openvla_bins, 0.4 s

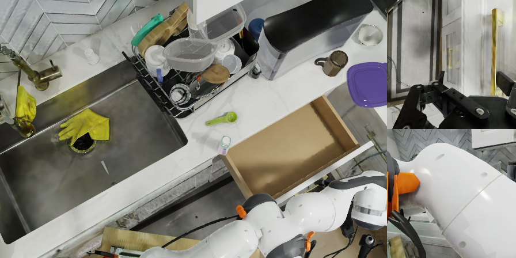R 495 239 1613, -50 -11 86, -42 -84 -35, 87. Camera 1692, 0 -25 -97

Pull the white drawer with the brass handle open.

129 125 113 125 129 128 255
